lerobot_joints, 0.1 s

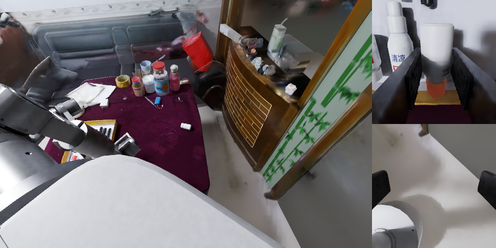R joints 90 -81 -85 -108 10 83 -1, 361 -369 52, 43 1 -90, -2 -100 -1, 94. L joints -109 -84 15 -97 18 107 41, 155 750 48, 0 1 -100, 63 -78 0, 26. Torso joints 343. Base. Head 34 49. Camera 50 36 870, 54 38 -75, 57 -82 -1
{"right_j1.pos": 89.8, "right_j2.pos": -81.2, "right_j3.pos": -85.2, "right_j4.pos": -107.9, "right_j5.pos": 10.4, "right_j6.pos": 82.7, "right_j7.pos": -0.6, "right_grip.pos": 100, "left_j1.pos": -109.4, "left_j2.pos": -83.7, "left_j3.pos": 14.7, "left_j4.pos": -96.7, "left_j5.pos": 17.9, "left_j6.pos": 106.7, "left_j7.pos": 41.1, "left_grip.pos": 28, "t1.pos": 342.9, "forward.pos": 0.0, "left.pos": 0.0, "turn_left.pos": 0.0, "pan.pos": 34.5, "tilt.pos": 48.6}

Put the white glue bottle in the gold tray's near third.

{"right_j1.pos": 89.8, "right_j2.pos": -81.2, "right_j3.pos": -85.2, "right_j4.pos": -107.9, "right_j5.pos": 10.4, "right_j6.pos": 82.7, "right_j7.pos": -0.6, "right_grip.pos": 100, "left_j1.pos": -108.9, "left_j2.pos": -84.1, "left_j3.pos": 14.3, "left_j4.pos": -95.2, "left_j5.pos": 17.3, "left_j6.pos": 104.7, "left_j7.pos": 40.7, "left_grip.pos": 16, "t1.pos": 342.9, "forward.pos": 0.0, "left.pos": 0.0, "turn_left.pos": 0.0, "pan.pos": 34.4, "tilt.pos": 48.6}
